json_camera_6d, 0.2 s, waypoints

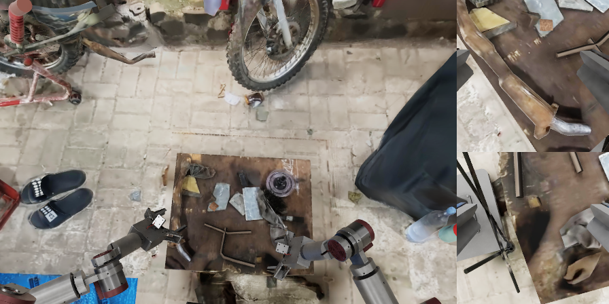R 146 338 1266, -37 29 89, 32 -85 41, 82. L -182 230 1326, 41 -13 90, 78 56 -27, 81. Camera 1450, 0 -44 -90
{"right": {"position": [0.146, 0.338, 1.266], "rotation": [-0.873, -0.434, -0.221, 0.322, -0.855, 0.408], "gripper": 0.082}, "left": {"position": [-0.182, 0.230, 1.326], "rotation": [0.470, -0.816, -0.336, 0.780, 0.562, -0.274], "gripper": 0.081}}

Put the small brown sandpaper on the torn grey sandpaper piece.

{"done": true}
